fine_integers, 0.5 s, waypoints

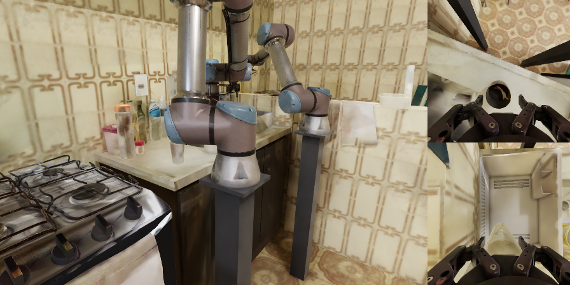R 692 -637 325, -1 0 -100, 1 100 0, 82. L 369 36 259, -1 1 -100, -38 93 1, 87. Camera -404 1016 546, 59 -76 -28, -79 -61 0
69208,-63692,32548,-164,-31349,5,8182,36924,3607,25852,6015,-30796,-129,8717

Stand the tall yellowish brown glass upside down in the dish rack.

69101,-63677,33270,-179,-31360,27,8760,37320,3118,23140,6039,-30795,-125,8760
